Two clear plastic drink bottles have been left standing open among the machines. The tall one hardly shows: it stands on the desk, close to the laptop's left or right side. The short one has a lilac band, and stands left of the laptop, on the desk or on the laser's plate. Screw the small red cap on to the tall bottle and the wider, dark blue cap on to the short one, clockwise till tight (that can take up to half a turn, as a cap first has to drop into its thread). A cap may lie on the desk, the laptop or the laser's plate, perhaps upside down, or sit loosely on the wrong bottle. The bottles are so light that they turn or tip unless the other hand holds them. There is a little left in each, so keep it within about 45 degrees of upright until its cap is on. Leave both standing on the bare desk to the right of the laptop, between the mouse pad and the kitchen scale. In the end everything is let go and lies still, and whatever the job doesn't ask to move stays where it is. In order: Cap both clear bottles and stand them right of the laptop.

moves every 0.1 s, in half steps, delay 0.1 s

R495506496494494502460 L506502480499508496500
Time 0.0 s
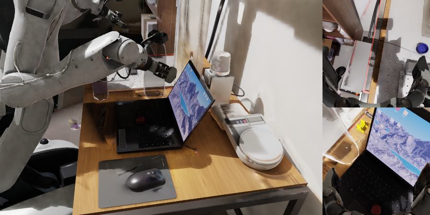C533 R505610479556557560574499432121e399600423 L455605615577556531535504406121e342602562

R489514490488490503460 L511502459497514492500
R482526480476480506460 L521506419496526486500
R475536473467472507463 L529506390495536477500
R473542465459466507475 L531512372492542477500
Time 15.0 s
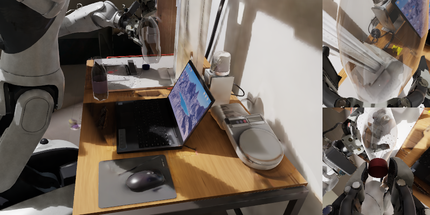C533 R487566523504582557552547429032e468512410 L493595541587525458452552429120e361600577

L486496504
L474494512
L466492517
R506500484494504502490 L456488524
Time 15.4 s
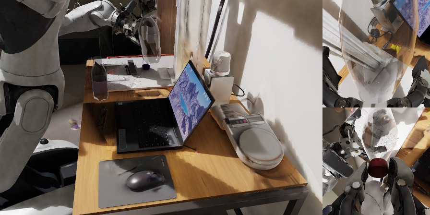C533 R487566523504582557552547429032e468512410 L488594542587525458451552430120e357600578

R513500468486506504490 L446486528
R530496440477512508490 L447490532499498503500
R541494416466518510490 L449494531498496504500
R547490400463522510490e478456503 L459502532498492508500
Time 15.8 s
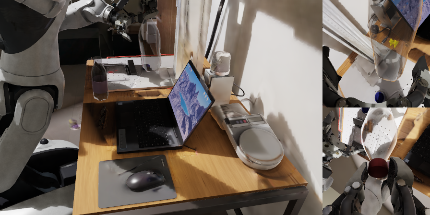C533 R491566511502591542543537418032e466508410 L478592548587525458451550429120e348599580

R548488394462522511490e473446506 L466512532499492513500
R549488389461526509490 L478524536499488520500
R549490389464526507490 L487536539499482524500
R545492387467526507490 L500544536498480530500
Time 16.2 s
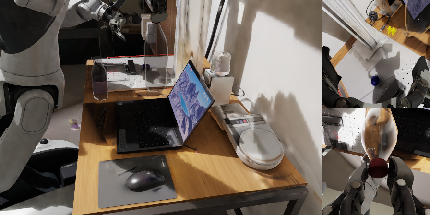C533 R500565489498599516527516405032e461500411 L473597555586538466451543424120e345599579

R545492387467528507490e468444521 L507550536496478534500
R544492388467526505490e470442527 L514552536496476534500
R545492382468526502490 L514554536496476534500
R546496384472528501490 L515554533496478534500
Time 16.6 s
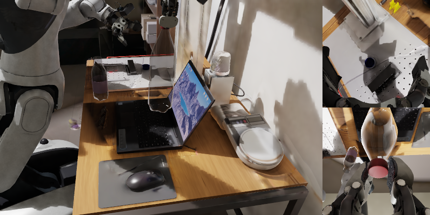C533 R508564466494600494509495401032e457492415 L474609562578558479456529415120e351601576

R545498387473528503490 L515554533496478534500
R547500386476526504490e496472534 L515554533496478534500
R549502385477526501490e504476538 L515554533494478535500
R553502387482528498490 L515554533494478535500
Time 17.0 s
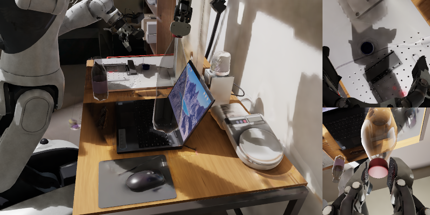C533 R518565440489597479489477403032e457489419 L476622570561578489465514407120e364600575

R556502392486528497490 L513554535496476534500e562484514
R563506395495528496490 L512552533497478533500e557480522
R568510399501528494490e535526513 L511548531499482532500
R574512404510530489490e537538502 L511538524498484525500
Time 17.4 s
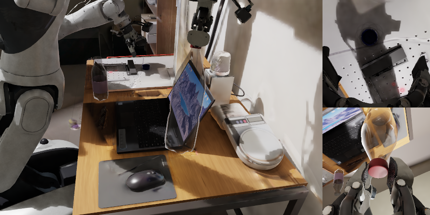C533 R531566420488597480470477407032e462493421 L477633577543590495478506403120e374597576

R581510404513530484490 L510532520497486521500
R571512422522526483490 L506524517498490516500e530482521
R558514443525522484490 L505516511498492511500e520482527
R540512462520514487490 L504508509502498506500
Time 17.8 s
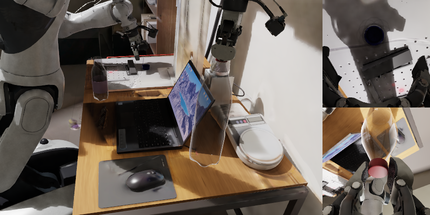C533 R544567407497600495455494411032e468500419 L479637579534594496484502401120e380595577

R527508473513510491490 L502502503
R514504488507506496490e509508506
R503502491 Le498496511
Le498496511
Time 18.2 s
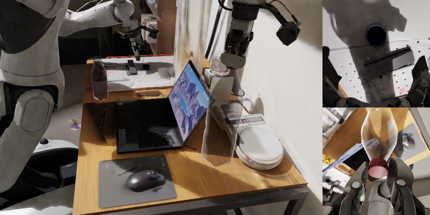C533 R547569404500600501451501413032e470505418 L479638579533594496483502401120e381593579

hold
R503496501
R503496501
hold
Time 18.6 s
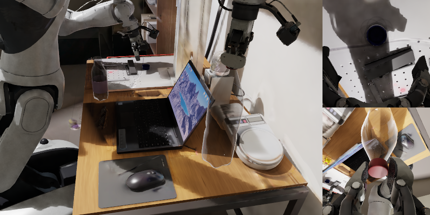C533 R547569404500600501451501413032e470505419 L479638580533594497483503401120e381593580

hold
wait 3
R498510501503500501490 L506512498500498500460
R498520501504500502490 L512526497500498500460
R498536501505500504490 L516544492500498500460
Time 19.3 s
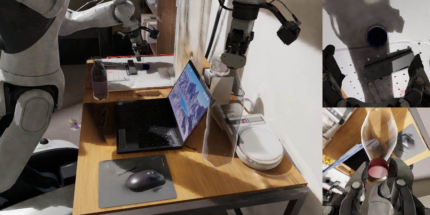C533 R547571405500600502451502413032e471506418 L481641580534594497485503401083e382593580

R499544498505500504490 L522554490500498500474e514492503
R498536497 L516546492498500501486e513490506
R498526497 L510532501501502502495
R499516498 L506518501
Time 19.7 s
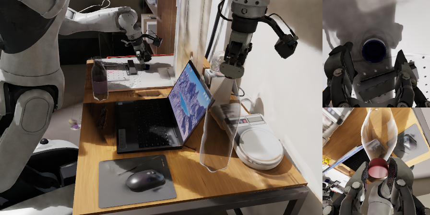C533 R547576404499600504451503413032e472508418 L484649579534594497486502401063e384592580

R497512499 L503512498
R497506499e504498509 L503504498
R498504501e504496509
R498502497 L502498496
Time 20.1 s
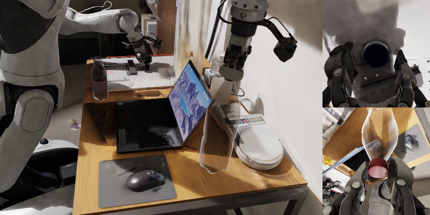C533 R547577404499600504451503413032e472508419 L484651579533594497485502401063e384592580

hold
R499504498
hold
hold
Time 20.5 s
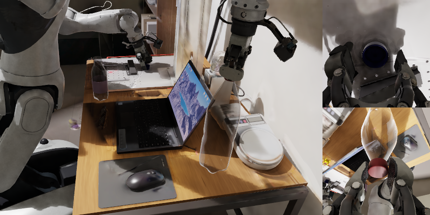C533 R547577404499600504451503413032e472508419 L484650579534594497485502401063e385592580

hold
R499502498501500502528 L500500500500500500460
R499502498501500502528 L500500500500500500460
R500500500500500500520 L500500500500500500460
R501496502 L500500500500500500460
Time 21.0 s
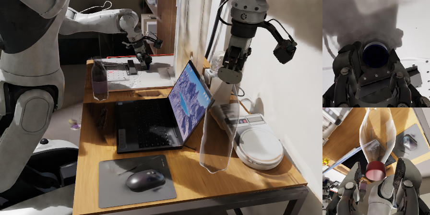C533 R547578404498600504451503413058e472509419 L484650579534594497485502401041e385592580

L500500500500500500460
L500500500500500500460
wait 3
R500486500499500496500 L500494500
R498472501496500491500 L500490500
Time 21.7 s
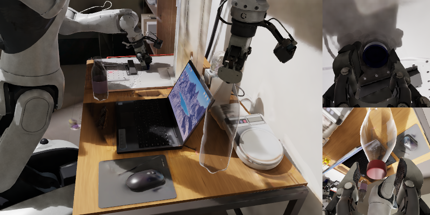C533 R547576404500600503451503413058e469505417 L484650579533594497485502401041e385591580

R496450505496500483500 L500478500
R493434512496498479500 L500470500
R485446524500490471500 L502460499
R476466537503484467500 L501454497497498499490e501490523
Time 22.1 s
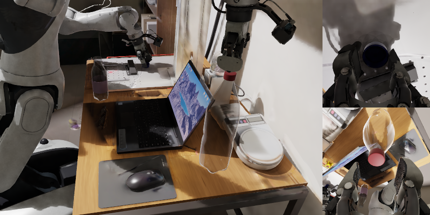C533 R546567405514599500453506412058e458499411 L484645578533594497484502401041e385591581

R459494558511476462500 L501452487491500497490e498490525
R449514572515468457500 L499456484491502497490
R440526584518464455500 L495458463481504496490
R440524587517462453500 L494456447472506494490
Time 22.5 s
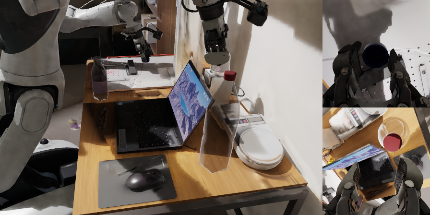C533 R538569417542590512476523406058e436497397 L484636573535593488483493402041e384590584

R438524584517464453500 L492454436468508492490e483500518
R439524578515466454500 L492450429464508492490e482498524
R438526577515466454500 L489450436466508491490
R438528577515466454500 L491450434466506491490
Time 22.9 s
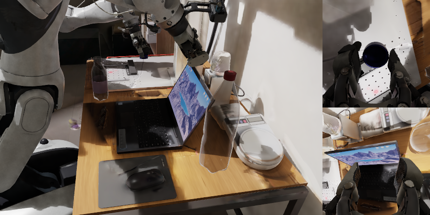C533 R527574433565568535513535407058e418501389 L482626558538585463476470408041e382591585

R436530573515468457500 L490452430464508492490
R436532573515468457500 L491450427464508492490e488498515
R437532575515468457500 L490450430464508492490e485496521
R438534577516466459500 L487454437467508493490
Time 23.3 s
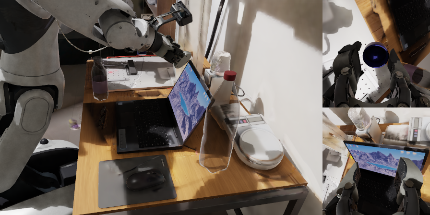C533 R514579450572535559551530420058e415508386 L480614542539567438468446422041e379592584

R440534580516466459500 L490450430464508492490
R440536577516466459500 L491450427464508492490e491506497
R442536576515466457500 L492450429464508492490e491504501
R442536576515466457500 L488454434467508493490
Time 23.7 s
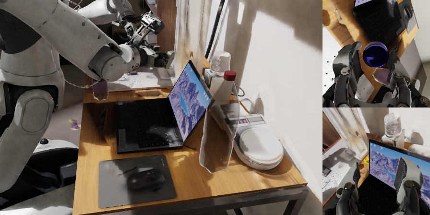C533 R504584463564509576574517435058e425518384 L478605529539549422461432438041e378593583

R442534579515466457500 L489456436467508493490
R443534580513464458500 L489458436467508493490
R443536580513464458500 L493464449473506496490e498506487
R442534579514464455500 L494472458479504497490e498502494
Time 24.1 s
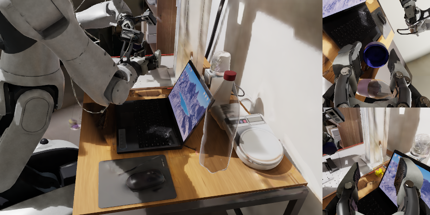C533 R492590478542483589590493456058e443533387 L476596516536528411454422457041e378595579

R439536578514464455500 L496482472486502497490
R440534580514464455500 L496488479487502499490
R446530571513468461500 L497494488493502500490
R455524563510472465500
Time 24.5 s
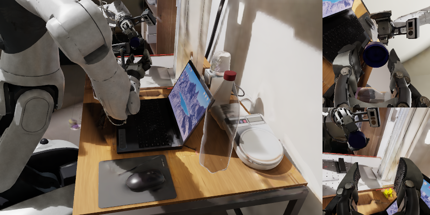C533 R480596492511465593591466477058e457548396 L476593511535520408452420464041e377596578

R467518545507478474500
R479512533505486482500
R489506517503494491500 Le499496513
R495500508 Le500496512
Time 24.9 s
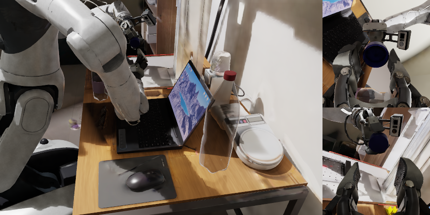C533 R476599499495462592588454485058e463555402 L476592511535519408452420465041e377596578

L499504503
hold
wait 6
R498494508
R499490517
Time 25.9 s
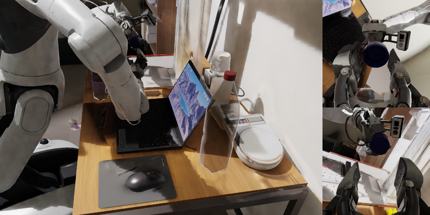C533 R475598500495462592588454485058e463555402 L475593511535520408452420464041e377595579

R500480533
R500472548
R498472549
R497476543
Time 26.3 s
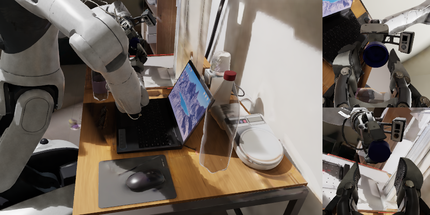C533 R475594508495462592588454485058e464556403 L475593511535520408452420464041e377595579

R497482533
R499486524
R500492514
R499494510
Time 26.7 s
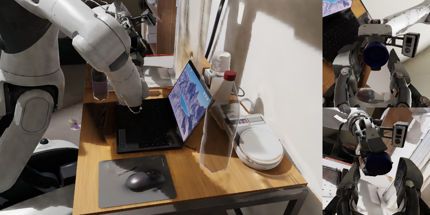C533 R475592512495462592588454485058e465556404 L475593511535520408452420464041e377595579

R499496506
R499496503
hold
hold
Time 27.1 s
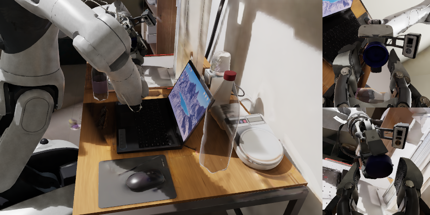C533 R475592513495462592588454485058e465556405 L475593511535520408452420464041e377595579

hold
R501500502500500500460
R501500502500500500460
R500500500500500500460
R500500500500500500460
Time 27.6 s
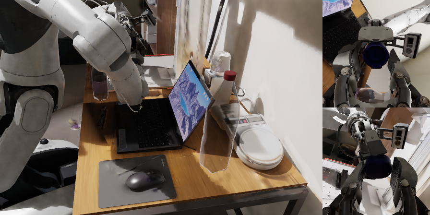C533 R475592513495462592588454485043e465556405 L475593511535520408452420464041e377595579

R500500500500500500460
R500500500500500500460
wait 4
L500498500500500500540
L500498500500500500540
L500500500500500500540
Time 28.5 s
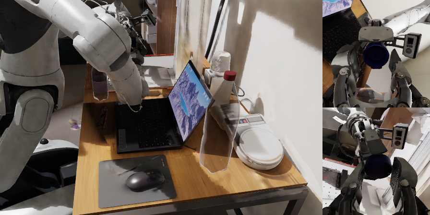C533 R475592513495461592587454485043e465556405 L476593511535520408452420464065e377595579

L500500500500500500540
L500500500500500500540
L500500500500500500529
L500500500500500500512
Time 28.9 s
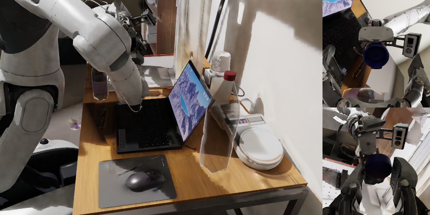C533 R475592513495461592587454485043e465556405 L476593511535520408452420464119e377595579

hold
hold
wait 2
L497498507
L494496516
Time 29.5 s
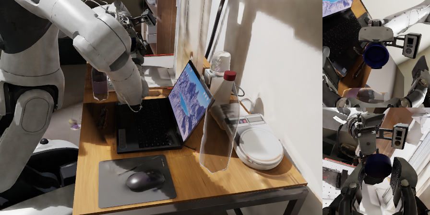C533 R475592513495461592587454485043e465556405 L475592512535520408452420465120e377595580

L487494532
L484492541
R501498502496496491490 L483492547
R503498501492494481490 L483492547
